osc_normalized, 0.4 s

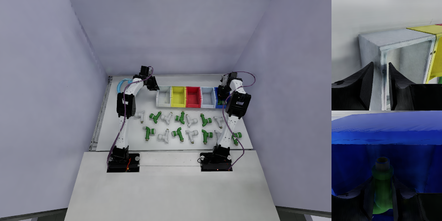R 478 -421 32, 30 13 -95, -10 -98 -16, 24. L 551 94 79, 45 -50 -74, -3 -84 54, 22. Camera -197 32 965, 52 -1 -86, -1 -100 0

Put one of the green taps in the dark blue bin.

[-0.005, -0.019, 0.000, -0.005, -0.004, -0.005, 0.29, 0.001, 0.002, 0.000, 0.003, -0.002, 0.002, 0.95]
